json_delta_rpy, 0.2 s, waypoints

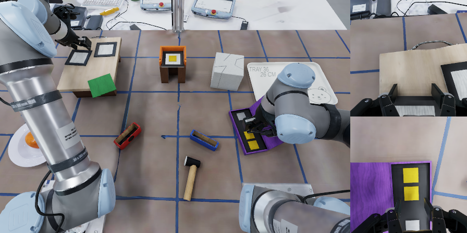R 321 -301 68, 0 0 -100, -20 98 0, 44. L 724 467 123, 46 -3 -88, -7 -100 0, 62. Camera 4 -2 725, 49 2 -87, 2 -100 -1

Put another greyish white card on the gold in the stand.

{"right": {"position": {"x": 0.1, "y": 0.0, "z": 0.0}, "rotation": {"roll": 0.0, "pitch": 0.1, "yaw": 0.0}}, "left": {"position": {"x": -19.7, "y": -0.6, "z": 0.0}, "rotation": {"roll": 0.0, "pitch": 0.0, "yaw": -8.4}}}
